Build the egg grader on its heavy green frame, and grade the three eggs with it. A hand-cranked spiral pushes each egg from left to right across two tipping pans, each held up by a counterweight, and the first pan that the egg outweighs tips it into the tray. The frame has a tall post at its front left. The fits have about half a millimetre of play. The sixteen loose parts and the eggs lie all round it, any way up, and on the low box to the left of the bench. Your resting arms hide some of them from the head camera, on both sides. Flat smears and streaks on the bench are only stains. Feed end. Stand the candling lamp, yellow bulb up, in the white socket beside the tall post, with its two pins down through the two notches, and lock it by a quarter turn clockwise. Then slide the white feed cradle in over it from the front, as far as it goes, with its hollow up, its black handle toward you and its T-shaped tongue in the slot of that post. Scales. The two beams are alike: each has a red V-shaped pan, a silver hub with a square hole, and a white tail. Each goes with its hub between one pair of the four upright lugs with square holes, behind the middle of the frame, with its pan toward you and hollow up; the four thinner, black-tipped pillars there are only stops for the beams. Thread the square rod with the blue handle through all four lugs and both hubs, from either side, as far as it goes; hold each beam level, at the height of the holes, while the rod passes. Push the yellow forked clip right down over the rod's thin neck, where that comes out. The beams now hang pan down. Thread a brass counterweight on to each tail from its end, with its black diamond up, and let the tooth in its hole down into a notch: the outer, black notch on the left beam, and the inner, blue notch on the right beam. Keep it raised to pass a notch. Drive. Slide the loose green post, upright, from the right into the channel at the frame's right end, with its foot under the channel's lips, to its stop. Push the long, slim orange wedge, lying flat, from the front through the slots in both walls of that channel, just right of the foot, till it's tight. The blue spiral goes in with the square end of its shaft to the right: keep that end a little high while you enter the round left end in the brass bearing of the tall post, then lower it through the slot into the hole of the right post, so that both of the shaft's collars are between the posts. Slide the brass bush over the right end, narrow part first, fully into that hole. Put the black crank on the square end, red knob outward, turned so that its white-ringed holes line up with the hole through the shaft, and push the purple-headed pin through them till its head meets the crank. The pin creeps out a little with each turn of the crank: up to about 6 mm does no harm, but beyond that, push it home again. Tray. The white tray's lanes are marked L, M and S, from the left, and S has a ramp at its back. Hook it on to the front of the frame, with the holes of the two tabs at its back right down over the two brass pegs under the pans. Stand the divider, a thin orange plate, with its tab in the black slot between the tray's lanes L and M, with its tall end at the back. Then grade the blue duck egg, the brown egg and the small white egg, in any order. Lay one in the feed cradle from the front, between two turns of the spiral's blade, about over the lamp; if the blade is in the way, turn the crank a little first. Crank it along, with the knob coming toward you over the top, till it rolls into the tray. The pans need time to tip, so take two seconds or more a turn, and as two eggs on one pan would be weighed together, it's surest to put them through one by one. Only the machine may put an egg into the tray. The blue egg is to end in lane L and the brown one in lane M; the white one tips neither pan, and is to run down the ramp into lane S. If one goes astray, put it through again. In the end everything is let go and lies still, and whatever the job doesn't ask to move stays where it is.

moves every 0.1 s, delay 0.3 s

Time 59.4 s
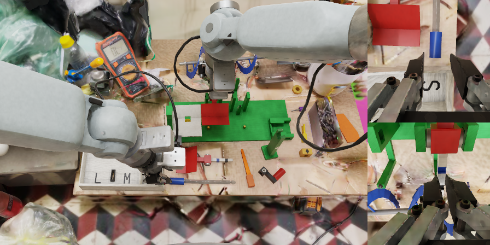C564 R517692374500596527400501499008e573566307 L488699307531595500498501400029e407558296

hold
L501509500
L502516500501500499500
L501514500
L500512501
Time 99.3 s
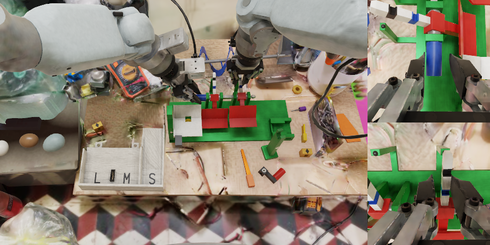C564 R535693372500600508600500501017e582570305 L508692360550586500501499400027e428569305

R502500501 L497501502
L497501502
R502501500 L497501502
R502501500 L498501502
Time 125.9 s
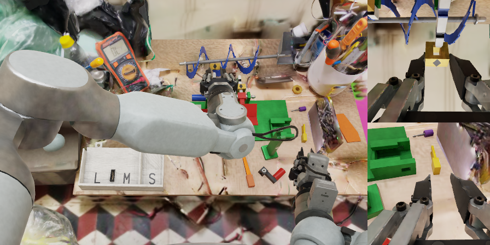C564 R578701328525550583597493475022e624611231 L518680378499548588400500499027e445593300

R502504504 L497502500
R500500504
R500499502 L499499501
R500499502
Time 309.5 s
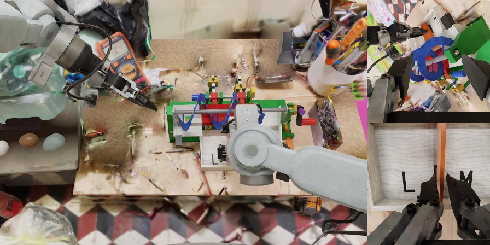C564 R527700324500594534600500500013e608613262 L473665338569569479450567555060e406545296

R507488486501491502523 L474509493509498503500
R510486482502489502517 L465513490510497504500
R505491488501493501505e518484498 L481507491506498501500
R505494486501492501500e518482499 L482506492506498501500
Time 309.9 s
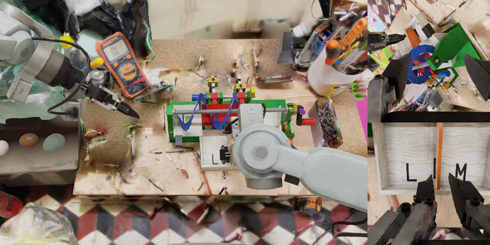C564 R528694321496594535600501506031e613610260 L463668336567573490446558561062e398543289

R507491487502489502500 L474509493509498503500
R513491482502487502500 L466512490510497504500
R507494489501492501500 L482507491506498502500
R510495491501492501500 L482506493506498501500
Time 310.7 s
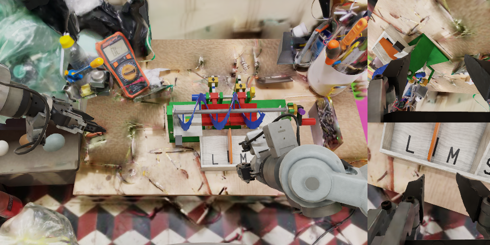C564 R535688312482591536594505533035e629594253 L442675332562577513439538569062e383542272

R523495501502489501500 L477508493507498502500
R525496504502488502500 L477509493507498502500
R529495507502483503500 L472510494510497503500
R541496512503483501500 L469513489509497503500
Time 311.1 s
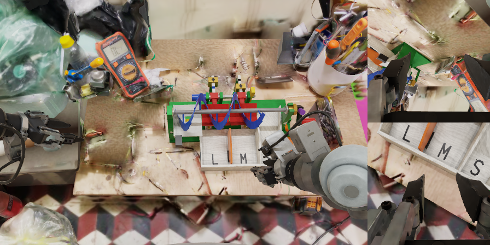C564 R543686311473589535586507550035e638581248 L429679329558577525435526571062e377544262

R540496512503483502500 L473511490508498503500
R538495511503483502500 L475509494507498503500
R540495513503483502500 L475509494507497502500
R537495515503483503500 L478509494506498502500
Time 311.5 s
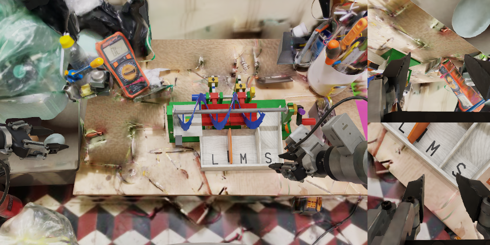C564 R553683313459586529569509572035e643571242 L419682327554575538432513572062e374546255

R538496517504484502500 L479509494505498502500
R534496520504484502500 L482507496505498502500e496508488
R531496522503483502500 L483507495504498502500e496509487
R525496527503483502500 L490503499503499501500
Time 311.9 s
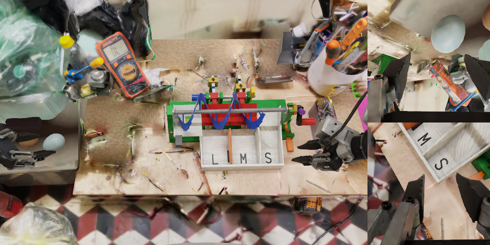C564 R566681318448583521547507588035e644566241 L410685325552572546430505571062e372549251

R522496530503485502500 L496500501
R514498520502492501500
R512499518502493501500
R509498515502490502500
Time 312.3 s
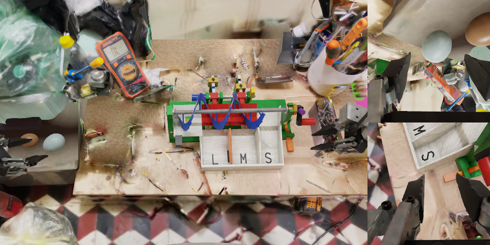C564 R575679326440580509523505597035e643568246 L406687324550571549429501570062e371551248

R508498517502494501500 Le498503493
R508498515501495500500 Le498503492
R506499511501494501500
R505498513502495501500 L501501499
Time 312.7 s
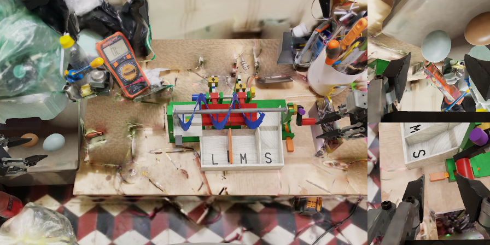C564 R578678332438578505513503599035e640571253 L406686325549571550429500570062e371551248

R506499509501497500500 L501501498
R504498508501497500500 L501501498
R503498507501496500500
R504498508501496501500
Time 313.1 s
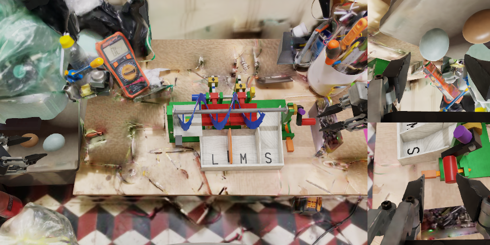C564 R580678335437578502506502600035e637572258 L406686325549571550429500570062e371552247

R504498509501496501500
R504499507
R502499504 Le499503495
Le499503495
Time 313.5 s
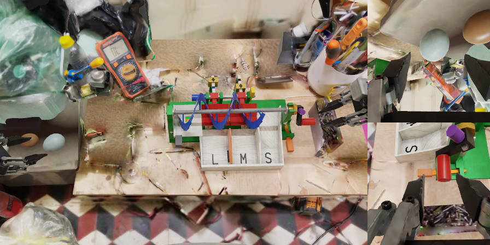C564 R581678338436577499499501600035e635573261 L406686325549571550429500570062e370552246

hold
hold
hold
hold
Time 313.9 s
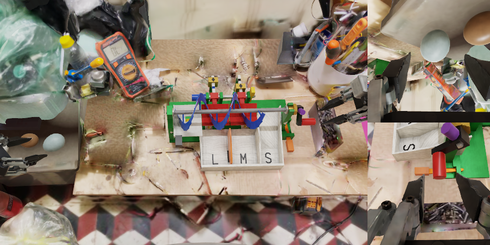C564 R581678339436577499499501600035e634574263 L406687324549571550429500570062e370552245

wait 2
R496506501
R492512501
R492512499
R494511498
R495510499
R494510499
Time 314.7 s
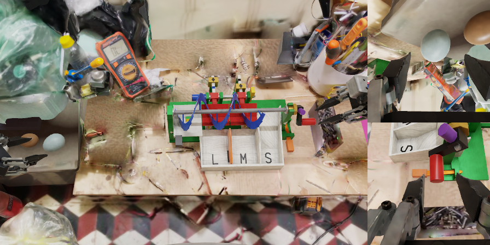C564 R579680339436577499499500600035e633575264 L406687324549571550429500570062e370552245

R497508498
R497507499
R497507499
R495508498
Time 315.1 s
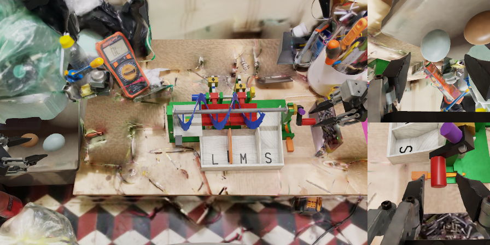C564 R577683340436577499499500600035e632577265 L406687324549571550429500570062e370552245

R496507498
R498505498500500500465
R499503499500500500465
R500503499500500500475
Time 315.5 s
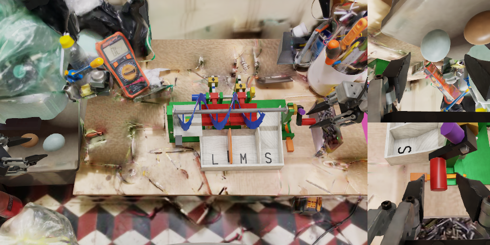C564 R576685339436577499499500600035e632578265 L406687324549571550429500570062e370552245

R500502499500500499483
R500502499500500499483
R500501499500500500483
hold
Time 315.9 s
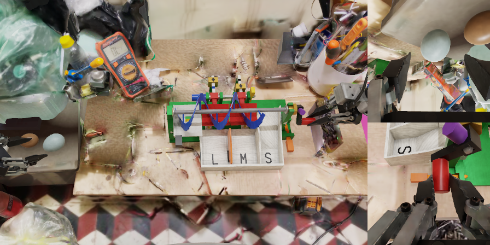C564 R575686339436577499499500600018e631578265 L406687324549571550429500570062e370552245

hold
hold
R500503502
R500506504
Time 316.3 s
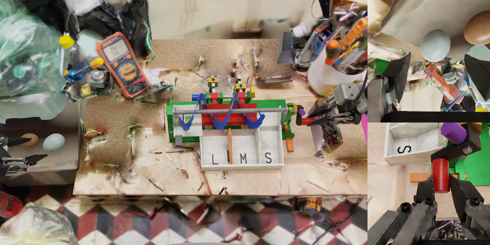C564 R575686339436577499499500600018e631578266 L406687324549571550429500570062e370552245

R499508509
R499509513
R500506515
R500503515
R500499516
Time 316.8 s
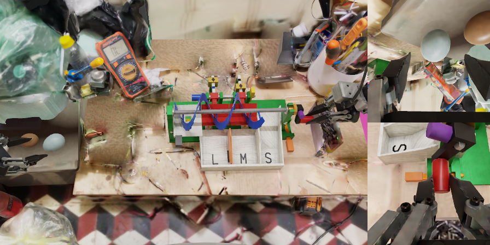C564 R575688343436576500499500600018e629580268 L406687324549571550429500570062e370552245

R500497516
R500493515
R500490515
R500486513
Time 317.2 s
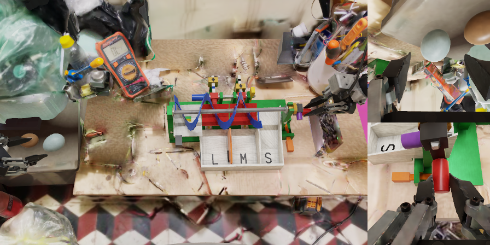C564 R575687349436577499499500600018e625581273 L406687324549571550429500570062e370552245

R500483510
R500482505
R500481502
R499481498
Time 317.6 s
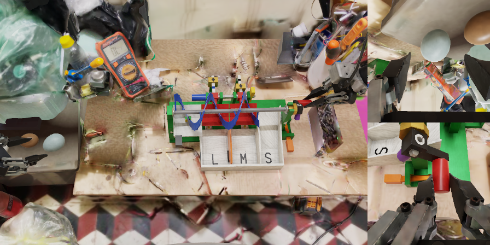C564 R575683353436577499499500600018e623580275 L406687324549571550429500570062e370552245

R499482495
R499484491
R499487489
R499491488
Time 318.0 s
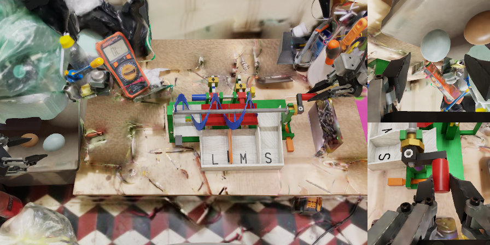C564 R575676352436577499499500600018e627576273 L406687324549571550429500570062e370552245

R499495489
R499497491
R499498491
R499499494
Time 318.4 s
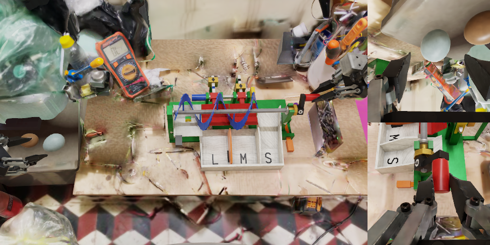C564 R575672349436577500499500600018e631574269 L406687324549571550429500570062e370552245

R500501494
R500501493
R500502492
R500502495
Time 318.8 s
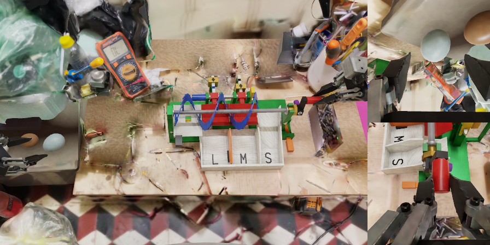C564 R575671347436577500499500600018e632572267 L406687324549571550429500570062e370552245

R500502497
R500502498
R500502498
R500502498
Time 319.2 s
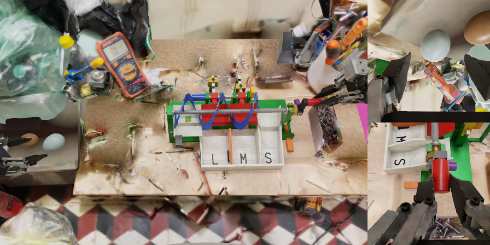C564 R575671345436576500499500600018e633572266 L406687324549571550429500570062e371553247

R500502498
R500502498
R500502498
R500502498 L505506505500507500500
R500502498 L509511509500512500500
R500502498 L503509511500509501500
R500502498 L499508508500505501500
R500502498 L501508506500504501500e503510508
R500502498 L503507508501504500500e503511505
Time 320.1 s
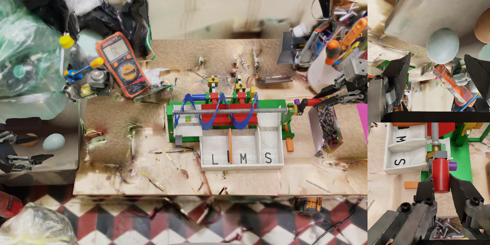C564 R575671345436577500499500600018e633572266 L410689326555571543438501578062e373555253

R500502498 L501505506501503500500
R500502498 L500505505
R500502498 L501504505
R500502498 L502504506
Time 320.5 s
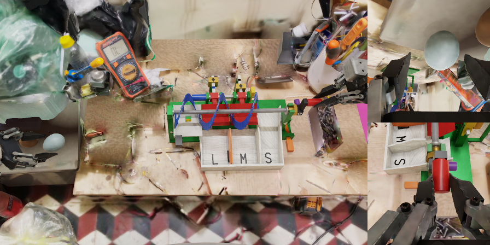C564 R575671345436577500499500600018e633572266 L411692328558571540442501582062e374558257

R500502498 L502505506
R500502498 L500503505e499507496
R500502498 L499501503500500500460e497506492
R500502498 L497500502500499500460
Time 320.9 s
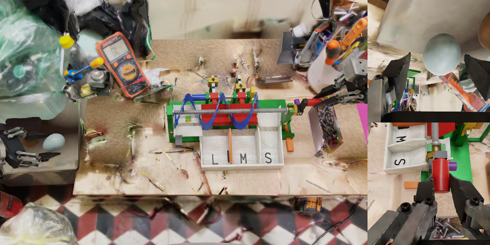C564 R575671345436577500499500600018e633572266 L412694329558571540443501582062e375560258

R500502498 L498500502500500501460
R500502498 L498500501500500501460
R500502498 L498500501500500500460
R500502498 L498500501501499500460
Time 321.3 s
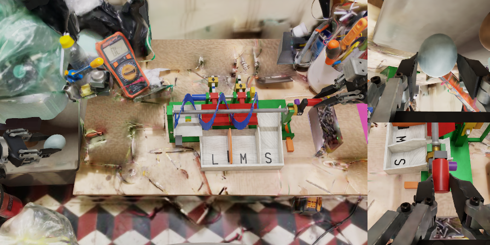C564 R575671345436577500499499600018e633572266 L413695330558571539443501582044e375561257

R500502498 L498500501
R500502498
R500502498
R500502498
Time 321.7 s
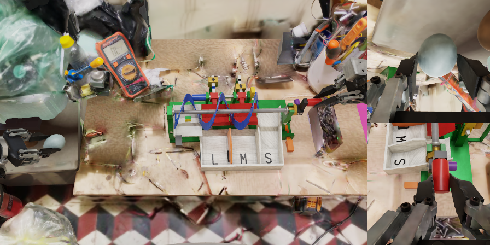C564 R575671345436577500499499600018e633572266 L412695330558571540442500582044e375561257

R500502498 L505489500500499500490
R500502498 L511479500500497500490
R500502498 L526481502501494499490
R500502498 L538490500501492498490
R500502498 L544495496500492498490
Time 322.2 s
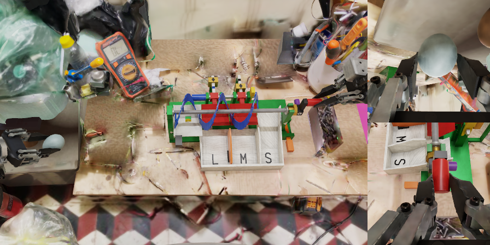C564 R575671345436577500499499600018e633572266 L413691330556572542440500580044e374559255

R500502498 L542495496500491498490
R500502498 L542494498501491498490e499504495
R500502498 L542494498501491498490e500506498
R500502498 L530495497501495498490
